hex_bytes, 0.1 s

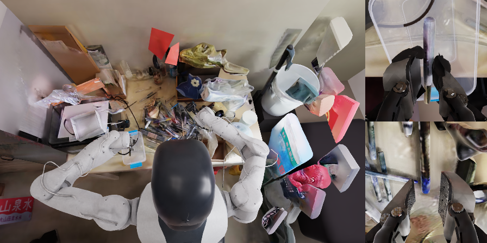R 129 1189 480, 7 91 40, 72 -32 62, 26. L -325 1108 278, -5 98 20, 100 4 6, 9. Camera 1265, -1 94 35, 100 1 0

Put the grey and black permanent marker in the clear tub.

7C07FA81D800800800C7E7F47F187580080D800FFF
